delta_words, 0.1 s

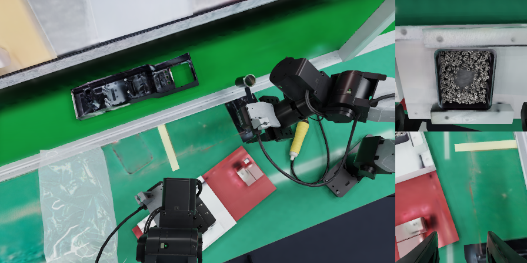R 122 627 159, -63 75 -21, -30 2 95, 41. L -43 639 -51, -6 100 5, 80 1 60, 98. Camera 760, 0 97 25, 100 0 0

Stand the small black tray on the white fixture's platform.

R right 0 open 1 L right 3 up 2 away 2 tipright 1 open 1
